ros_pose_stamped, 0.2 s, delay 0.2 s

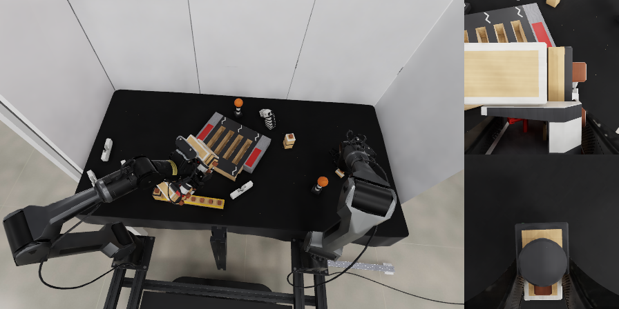R 295 -448 52, 19 -29 -94, -79 -61 3, 31. L 199 68 202, 42 -55 -72, -74 -67 8, 61. Camera -158 -24 922, 50 0 -87, 3 -100 2
right_pose: {position: {x: 0.2949, y: -0.4483, z: 0.0519}, orientation: {x: 0.885, y: -0.432, z: 0.150, w: 0.093}}
right_gripper: {position: 0.0308}
left_pose: {position: {x: 0.1993, y: 0.0683, z: 0.2021}, orientation: {x: 0.854, y: -0.364, z: 0.324, w: 0.183}}
left_gripper: {position: 0.0607}

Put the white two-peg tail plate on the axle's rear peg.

right_pose: {position: {x: 0.3063, y: -0.3725, z: 0.1115}, orientation: {x: 0.963, y: -0.144, z: 0.161, w: 0.158}}
right_gripper: {position: 0.0000}
left_pose: {position: {x: 0.2283, y: 0.0496, z: 0.2219}, orientation: {x: 0.880, y: -0.054, z: 0.316, w: 0.351}}
left_gripper: {position: 0.0201}
